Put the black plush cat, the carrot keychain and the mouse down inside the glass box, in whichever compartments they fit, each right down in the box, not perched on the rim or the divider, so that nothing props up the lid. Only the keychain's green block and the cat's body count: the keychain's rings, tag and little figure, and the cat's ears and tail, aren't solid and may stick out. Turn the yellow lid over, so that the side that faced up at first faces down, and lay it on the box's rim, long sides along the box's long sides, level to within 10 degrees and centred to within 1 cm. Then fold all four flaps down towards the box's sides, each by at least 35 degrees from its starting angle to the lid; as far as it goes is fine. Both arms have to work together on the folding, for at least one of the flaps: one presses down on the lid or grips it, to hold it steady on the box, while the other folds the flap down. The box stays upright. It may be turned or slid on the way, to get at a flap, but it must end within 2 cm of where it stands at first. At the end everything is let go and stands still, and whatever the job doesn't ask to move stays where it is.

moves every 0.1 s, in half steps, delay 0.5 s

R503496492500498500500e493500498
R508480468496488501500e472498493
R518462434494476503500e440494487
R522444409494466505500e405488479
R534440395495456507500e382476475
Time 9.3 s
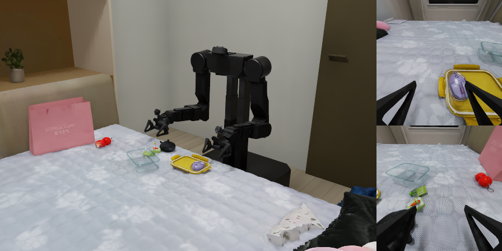C520 R447685721438537431425498566099e518680818 L530683642439537430424498565099e617681726

R547448397501450507500e370464473
R555460409507448507500e358448473
R556474427515448508500e355432472
R549494453524450508500e357416477
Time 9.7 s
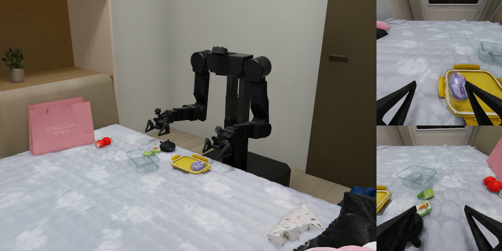C520 R450681713446536424419501558099e511679816 L530683642439537430424498565099e617681726

R532510479529456508500e366402481
R512528508538462509500e376392489
R490538531541468509500e391384497
R468542551542478508500e408384506
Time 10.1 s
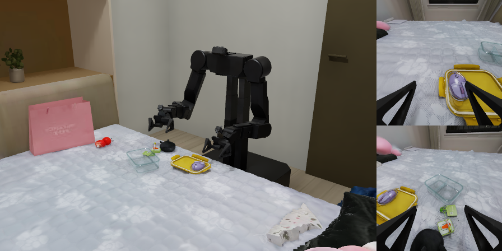C520 R461671693475536410404500526099e486671811 L530683642439537430424498565099e617681726

R450544567542488508500e424388512
R443538574538492506500e443398517
R443530574535498503500e457410518
R445522567530502503500e470426517
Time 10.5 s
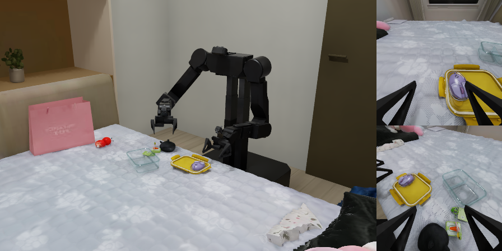C520 R468673690503555416400497495099e460652808 L530683642439537430424498565099e617681726

R458512552521502502500e481446515
R473506533513502502500e490468509
R488502514e496486504
R496500501
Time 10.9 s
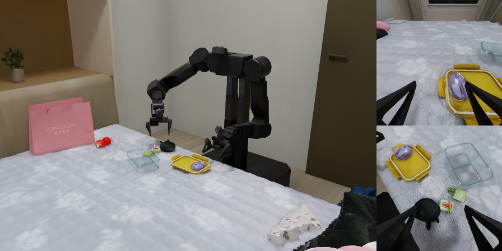C520 R461681703509576436401499485099e446631810 L530683642439537430424498565099e617681726

hold
hold
hold
hold
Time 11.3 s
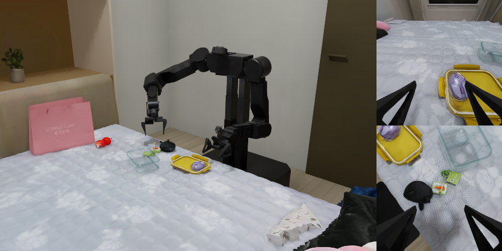C520 R454684712507584446401500487099e442622813 L530683642439537430424498565099e617681726

L493496501497502500500e497500497
L472484502491508502500e492500486
L440466506483516505500e480500469
L403446513473524506500e467500452
L380432520464532508500e459496435
L364422535459540508500e452490421
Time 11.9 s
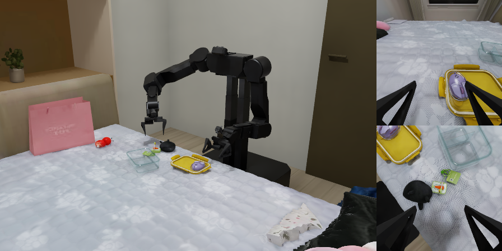C520 R453684712507584446401500486099e442622813 L530683642439537430424498565099e616681725

L353416553453546508500e446484411
L347410578447554510500e439476404
L350414602442560510500e435466399
L362428624437564509500e432456397
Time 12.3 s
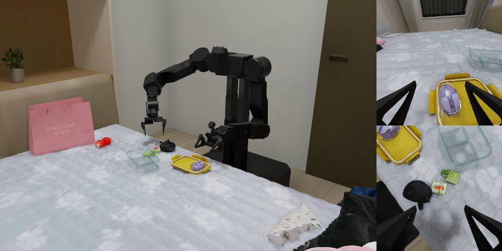C520 R453684712507584446401500486099e442621813 L516674645429523433433505574099e612680720

L376450640435568503500e430444394
L400478649434572499500e428432395
L429508644432574494500e431418395
L458544628431574487500e434408401
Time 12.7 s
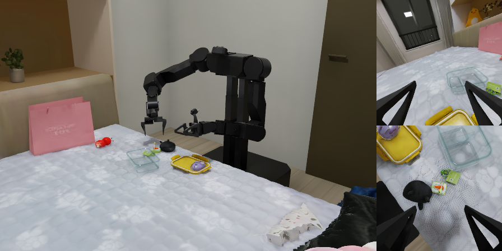C520 R453684712507584446401500486099e442621813 L486654659409494459460531586099e600677703

L486576600433572480500e439398407
L512600560436568472500e444390415
L536618513435562462500e451384423
L556620460438554456500e458380433
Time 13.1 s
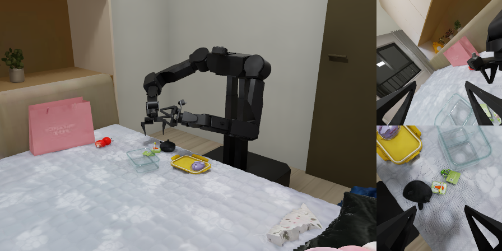C520 R453684712507584446401500486099e442621813 L463643690403482517499570571099e586665683

L570614417440546449500e466378442
L580596378443534447500e472378452
L587566350447524445500e480380461
L591540330450514445500e487386468
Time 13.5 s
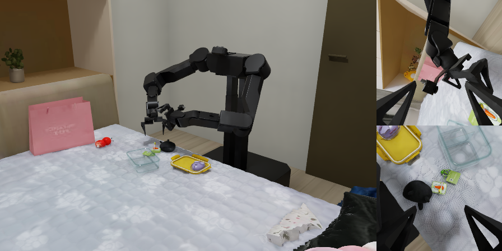C520 R453684712507584446401500486099e442621813 L461654712424508564533590528099e574648667

L590512326456504449500e493394477
L588490330461498452500e496402484
L585472341465492456500e500410489
L576462358469488463500e502422493
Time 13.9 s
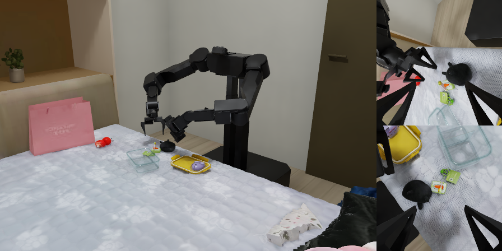C520 R453684713507584447401500486099e442621813 L478677698468562571565569468099e565621655

L566456380474488469500e506436495
L555460403480488475500e506450497
L540468431485488484500e504462499
L526480454489492491500e504476499
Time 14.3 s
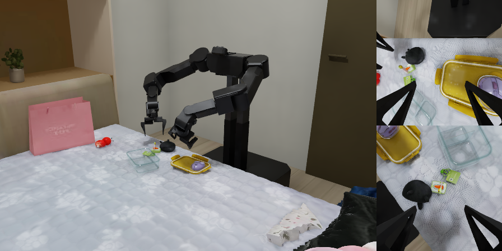C520 R453684713507584447401500486099e442621813 L496678667500586551581530449099e563601650

L514490477496496496500e504490499
L508498488
L505500490
L503500492
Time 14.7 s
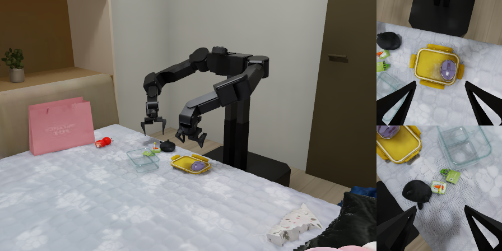C520 R453684713507584447401500486099e442621813 L508671647516591538588505452099e564589650

L505500493
L505500493
L503500494
L503500494
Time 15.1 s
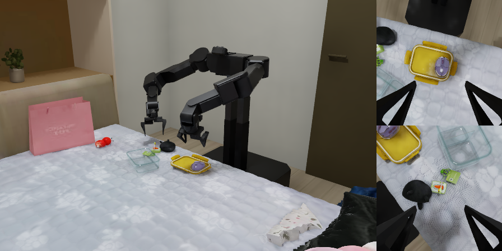C520 R453684713507584447401500486099e442621813 L510669643518592536589501454099e564587649

L502500496
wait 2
R496500496500480500500
R492500488500462500500
R464502479500454503500
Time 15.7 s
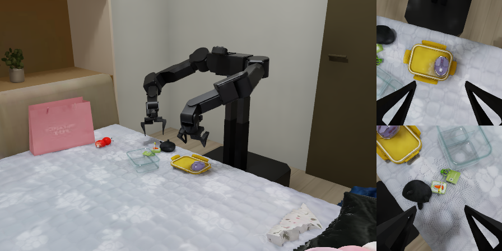C520 R453684713507584447401500486099e442621812 L511669642518592535589500454099e564587649

R462508473501442501500
R459512467504440504500
R455512468504440504500
R456512470504442504500
R459510467503444503500
R471500462501442499500
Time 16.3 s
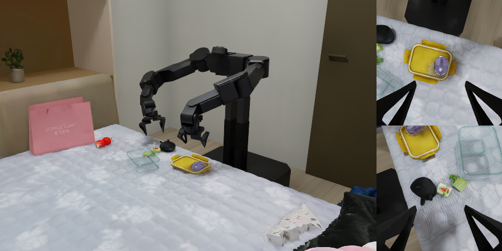C520 R454682711528583451412501453099e440617806 L511669642518592535589500455099e564587649

R479490459500438497500e538408340
R478498476505442509500e546422363
R473512497512454513500
R483518508508480506500
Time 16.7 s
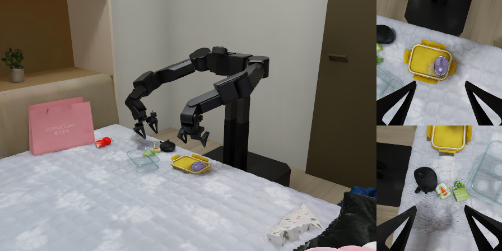C520 R448684708545584471447499415099e440611784 L511669642518592535589500455099e564587649

R484516509507498507500
R493508507
R494508505
R496508504
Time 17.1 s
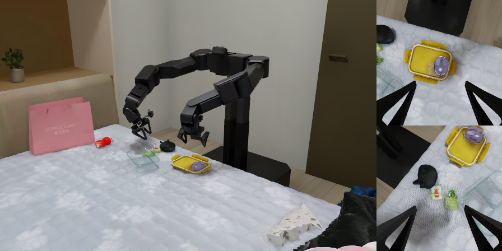C520 R446681699557582490488497401099e446599759 L511669642518592535589500455099e564587649

R496508504
R498506504
R500504503
hold
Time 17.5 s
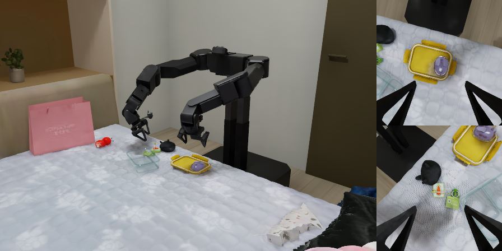C520 R445682700555583495493499400099e449598754 L511669642518592535589500455099e564587649

hold
hold
R510518502500500500460 L501526501499508501480
R517532501500500500460 L501552501500514500480
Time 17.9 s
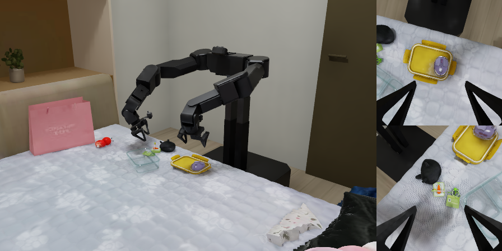C520 R444682700555584495492499400099e449599754 L511669642518592535589500455099e564587649

R534548501499500496471 L505582509501516499490
R538554500499500496492 L509606513502518496500
R540548496499500493500 L506594530504514496500e468552518
R539542492 L503578533501506499500e475540514
R542536486 L510566529
R535534487 L510562529
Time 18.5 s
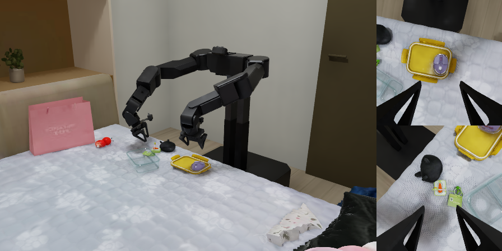C520 R444685701552585496492500400065e449600754 L511671641518593533587501450078e564588649

R527526491 L510558534
R524520491 L507548531
R516508491 L496524522
R510500491 L492510518
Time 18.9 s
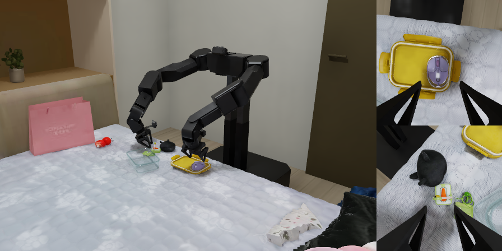C520 R450697702553585497493501400056e451608754 L513690643521593531583500444078e560599651

R507498490 L494510517
R507498490 L494510517
R509498492 L494510517
R509498492 L494510517
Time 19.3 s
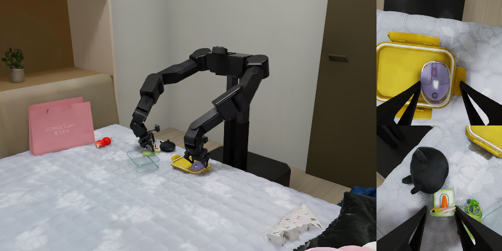C520 R453702702553585497493501400056e452611753 L516699645522592531582500443078e560604652

R507498493 L495508515
R504500496 L495502507
L496496501
L496496501
